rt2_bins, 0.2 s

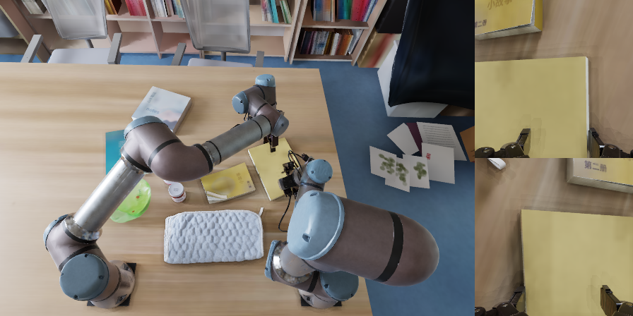R 386 -285 24, 31 12 -94, 89 32 33, 85. L 560 -218 26, -40 -15 -91, 85 31 -43, 66. Camera -88 -49 1037, 50 -2 -86, 0 -100 2

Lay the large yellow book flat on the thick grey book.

0 125 126 130 128 128 128 15 128 128 128 128 128 128 64
